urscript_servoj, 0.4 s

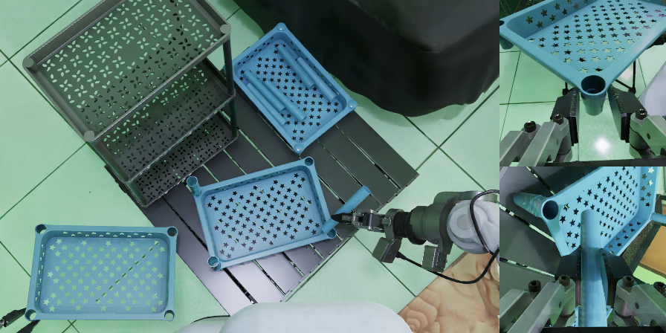R joints -45 15 -34 111 -65 27 -1, 286 -137 129, 19 71 -68, 3 69 72, 18. L joints 142 -51 -77 -91 -36 -28 66, 94 458 191, 53 -55 -64, -71 -70 1, 24. Camera 103 47 1340, 24 0 -97, -1 -100 0
servoj([-0.7880, 0.2593, -0.5889, 1.9354, -1.1382, 0.4696, -0.0102]) # right
rq_move(210) # right
servoj([2.4764, -0.8980, -1.3414, -1.5957, -0.6297, -0.4862, 1.1487]) # left
rq_move(193) # left

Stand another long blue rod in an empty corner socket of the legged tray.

servoj([-0.8080, 0.2403, -0.6062, 1.9389, -1.2551, 0.4499, 0.0697]) # right
rq_move(255) # right
rq_move(255) # left
